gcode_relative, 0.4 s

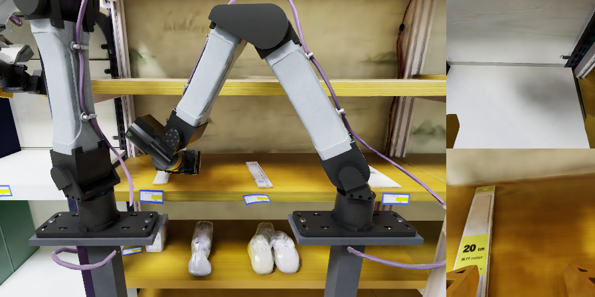R 277 124 44, 92 -2 -39, -4 -100 -6, 61. L 269 508 238, 84 1 -54, 2 -100 0, 93. Camera -413 2 293, 96 0 -29, 0 -100 0

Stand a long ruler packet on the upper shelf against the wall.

T1 G91 G1 X9.6 Y26.5 Z-2.4 A3.1 B1.4 C1.6 S60.3
